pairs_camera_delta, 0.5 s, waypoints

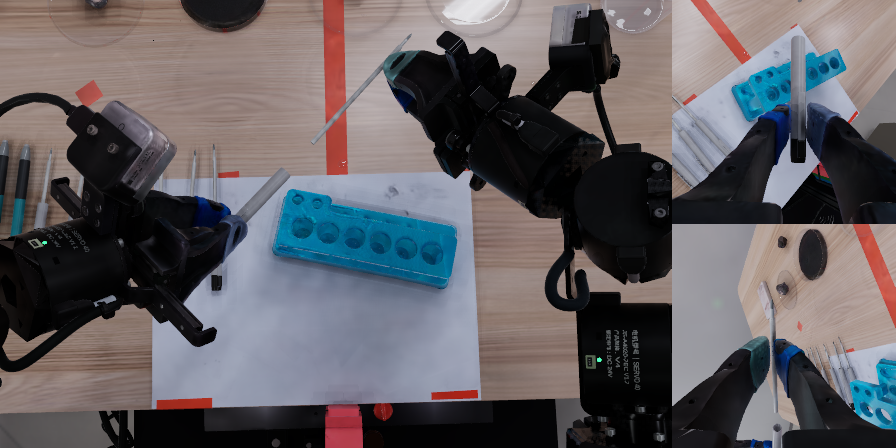R 42 -110 534, -63 -54 56, 36 43 83, 2. L -72 -1 519, 69 -23 69, 68 54 -49, 9. Camera 698, 0 -13 -99

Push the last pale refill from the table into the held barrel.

R: position x=-11 y=+11 z=-2 rotation rx=+0.2 ry=-0.5 rz=-0.2 grip=-2 | L: position x=+0 y=+0 z=+0 grip=-9
